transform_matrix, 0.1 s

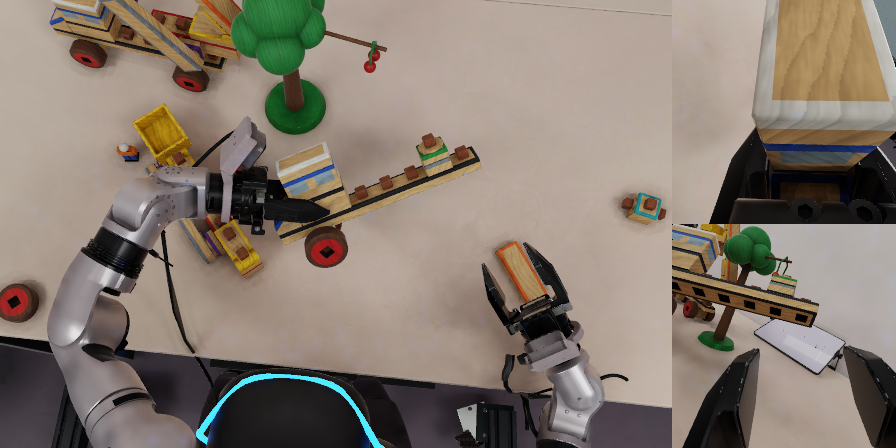R 259 -218 146, 76 58 30, 42 -79 45, 48. L 315 13 149, 8 -98 -20, -74 -19 64, 31. Camera 75 -31 917, 27 2 -96, 9 -100 0
right matrix: -0.495 0.424 0.759 0.259 0.218 -0.785 0.580 -0.218 0.841 0.452 0.296 0.146; gripper: 0.048
left matrix: 0.664 -0.744 0.076 0.315 -0.102 -0.190 -0.977 0.013 0.741 0.641 -0.202 0.149; gripper: 0.031

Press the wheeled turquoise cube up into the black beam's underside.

right matrix: -0.497 0.414 0.763 0.260 0.228 -0.786 0.575 -0.222 0.837 0.460 0.297 0.149; gripper: 0.049
left matrix: 0.567 -0.822 0.060 0.311 -0.252 -0.242 -0.937 0.035 0.785 0.516 -0.344 0.148; gripper: 0.000
